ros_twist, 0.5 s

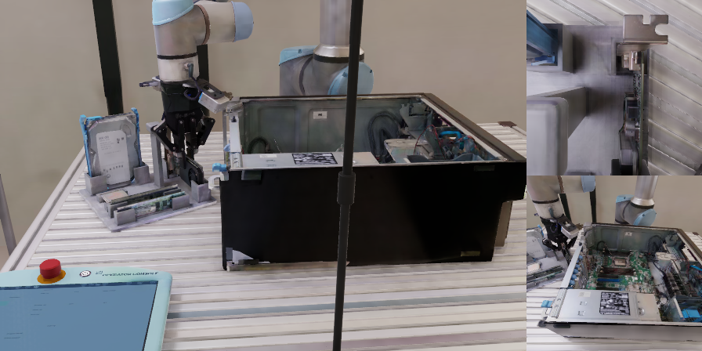R 311 -295 68, 4 2 -100, -45 89 0, 15. Camera 1336 -261 463, -92 11 -39, 12 99 -1

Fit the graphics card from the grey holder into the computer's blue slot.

twist: {linear: {x: 0.000, y: 0.001, z: 0.037}, angular: {x: 0.00, y: 0.00, z: 0.00}}
gripper: {position: 0.000}
